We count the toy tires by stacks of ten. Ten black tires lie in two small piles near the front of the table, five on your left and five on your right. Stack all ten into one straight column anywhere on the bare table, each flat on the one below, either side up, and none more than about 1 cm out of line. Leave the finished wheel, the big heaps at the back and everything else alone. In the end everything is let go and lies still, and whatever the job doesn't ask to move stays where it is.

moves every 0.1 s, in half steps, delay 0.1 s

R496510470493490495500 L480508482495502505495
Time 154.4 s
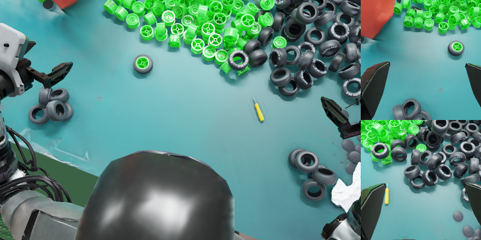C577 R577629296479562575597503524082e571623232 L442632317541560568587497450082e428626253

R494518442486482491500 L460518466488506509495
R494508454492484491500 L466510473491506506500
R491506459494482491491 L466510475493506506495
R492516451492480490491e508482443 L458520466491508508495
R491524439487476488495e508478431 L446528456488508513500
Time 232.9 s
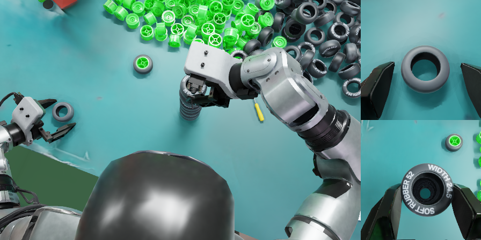C577 R507632299439578511528508596046e561603263 L433676298561559552566498425072e428631237

R500508498500500500527 L503508505500498500466
R498504498500498500527 L503504503500498500466
R498502498500498500518 L503502503500498500480
L503502503500498500491
L502500502500500500492
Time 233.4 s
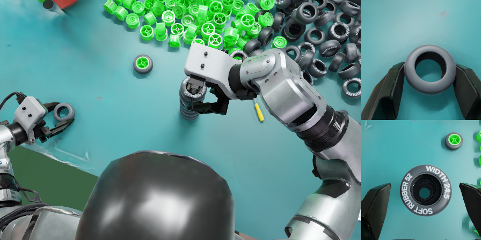C577 R507633299439578512528507596071e562604263 L433677298561560552566498425047e428632238

L502500502502500500492
hold
R503490497 L502486502
R507478496 L500472500
R513460495 L505446503500506498490
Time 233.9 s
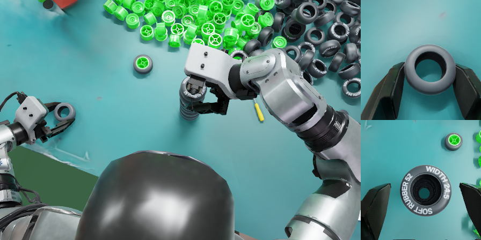C577 R507633299439578512528507596072e562604263 L434676299561560552566499425047e428632237

R517446494 L508428509503512497490
R519440492 L516422507503522497490
R521436492 L521422504503530497490
R513458493 L515446503502522498490
R505482495 L508474500501510496490
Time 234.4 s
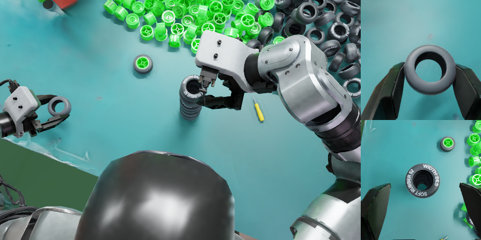C577 R511622299440579513527505596072e563596263 L435664299566561544557499418046e424626236

R501496496 L502490502
R500496498 L501490504
L499490504
L499490504
L499492504
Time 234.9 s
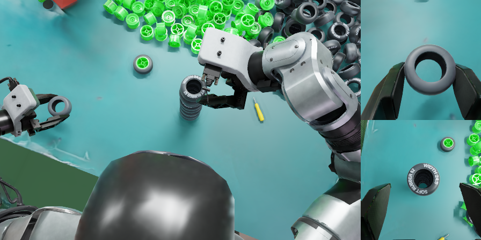C577 R512620299439579512527506596072e564595262 L436662298568560541553498415046e423625237

L498496502
hold
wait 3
R513502501500506500500 L518478500500508502490
R525504503500510500500 L539458500500516502490
R531506504500512500500 L557444498500522500490
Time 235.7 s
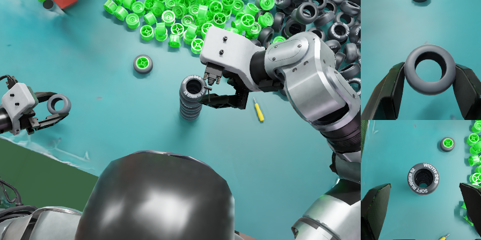C577 R513620299439578513529507595072e564595262 L438659299569560540551499414046e423624237

R531506502500510500500 L563444497500522500490
R531506502500510500500 L560446495500520500490
R535508501500512500500 L562446493498520500490
R537510502500514500500 L562446495498520500490e488464519
R538510504500514500500 L561448497500522500490
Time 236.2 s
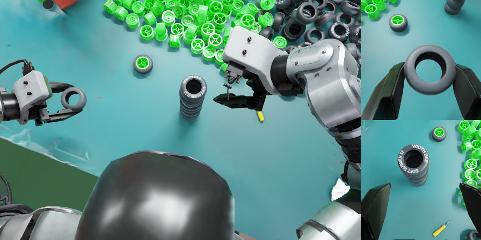C577 R520621299440578518538508592072e568596258 L449647298575560528536499407046e420619238

R538510504502514500500 L565450496500522500490
R538512504502514500500 L567454496498520498490
R538512504502514500500 L566458494496520501490
R538512504502514500500 L568462494496520501490
R538514504500514500500 L568466492496520501490
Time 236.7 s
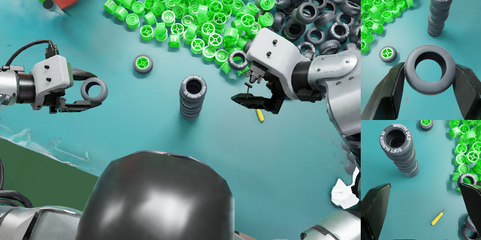C577 R530623300443578525549508587072e572597252 L465633298578561514517501401046e419610247

R538514504500514500500 L568470492494520501490
R538516504500514500500 L570478491494520501490
R538516504502514500500 L570486491492520502490
R534516505502514500500 L563496491491518504490
R526510505502510500500 L543506493491512504490
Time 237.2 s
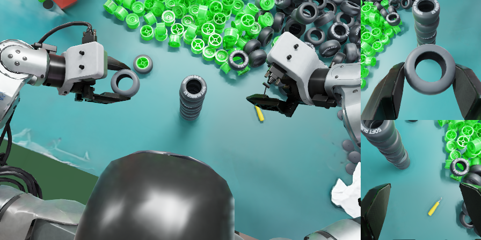C577 R537626300446579530557508582072e574599248 L480624298580560503501503400046e421605258

R521510504502508500500 L534512495491508506490
R519510502502508500500 L531506500495506505490
R519510502500506500500 L531500502499506504490
R515506503500506500500 L525504503499506504490
R513508501 L519504504
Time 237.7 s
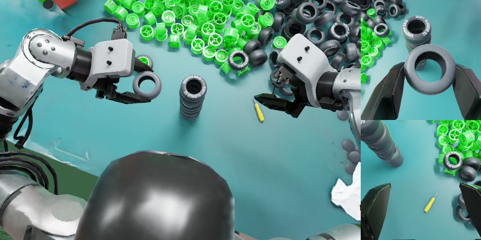C577 R542628301448578534562507578072e575600246 L489622296579561492491499400046e426606267

R512510499 L515502505500502502490
R512508499500504498500 L513500505502502502490
R513506501 L516498507502504502490
R512506499500504498500 L516498509
R510508500 L512500508
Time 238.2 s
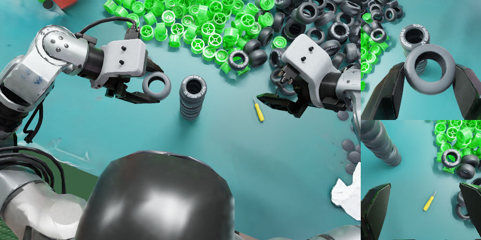C577 R544629301448578535564508577072e576600245 L494622296578561488486499401046e429606270

R508506500 L505500505
R506504501 L504500507
R506506501 L504498507
R504504501 L503498505
R506506501 L501500506
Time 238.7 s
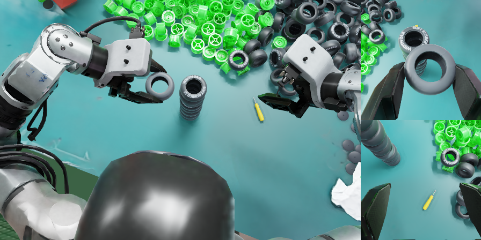C577 R544629301448578535564508576072e576600244 L495622296578562487486498401046e430607271

R504504499 L501500506
R502504500 L501500506
L501498504
hold
hold
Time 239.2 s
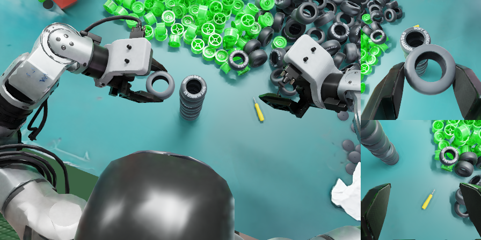C577 R545630301449578536565508576072e576600244 L495622296578562488486499401046e431607272

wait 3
L519502504
L538504506
L548508506
L546512507497500503490
L540512506
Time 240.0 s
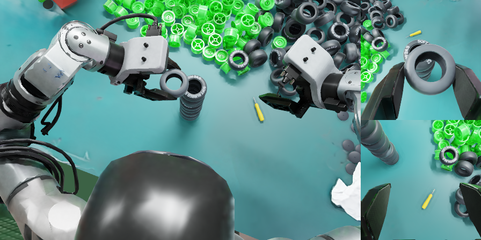C577 R545630301449578536565508576072e576600244 L502622297578561488485500401046e435608276

L537512509
L528516506
L522520506
L511520504
L506520501
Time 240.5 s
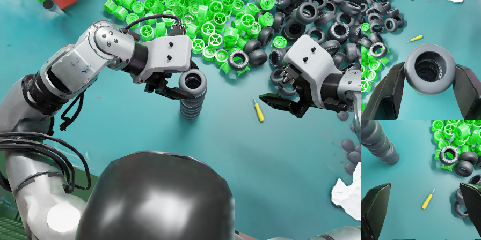C577 R545630301449578536565508576072e576600244 L509625298577562487485498401046e441610280

L502516500
L502512498
L500506498500500498527
L500504498500500498527
L502500498500502498517
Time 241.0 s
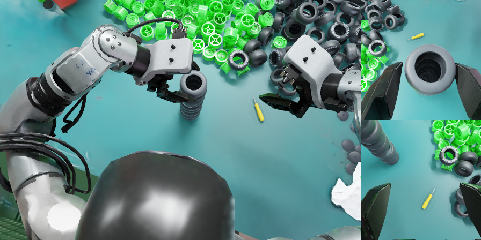C577 R545630301449578536565508576072e576600244 L510628299577562488486498401062e442611279

hold
hold
hold
hold
L494484499
L486468501
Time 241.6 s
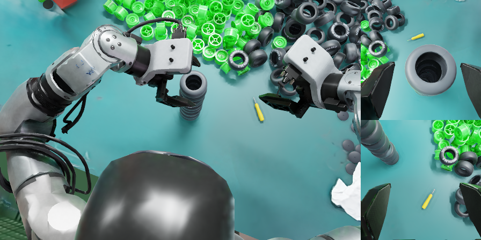C577 R545630301449578536565508576072e576600244 L510628299578562488486498401071e441611279

L470442504
L460426502
L452418504
L447418503
L465446501
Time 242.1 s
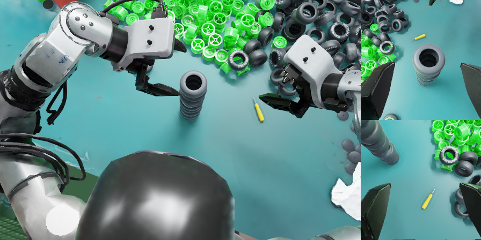C577 R545630301449578536565508576072e576600244 L502614301577563489486500401071e438603279

L485478499
L497496497
hold
hold
hold
hold
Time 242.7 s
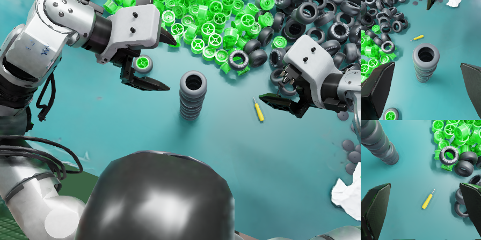C577 R545630301449578536565508576072e576600244 L499610301578562488486499401071e437600278

hold
hold
hold
hold
hold
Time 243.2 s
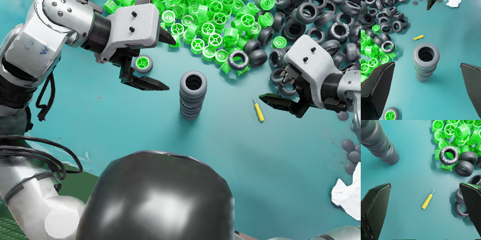C577 R545630301449578536565508576072e576600244 L499609301578562488486499401071e437600278

hold
hold
hold
hold
hold
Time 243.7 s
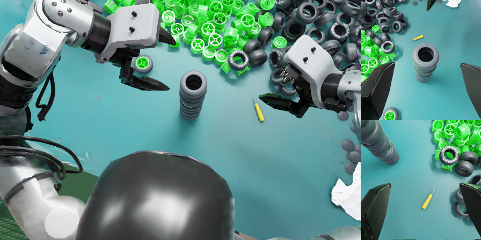C577 R545630301449578536565508576072e576600244 L499609301578562488486498401071e437600278

done
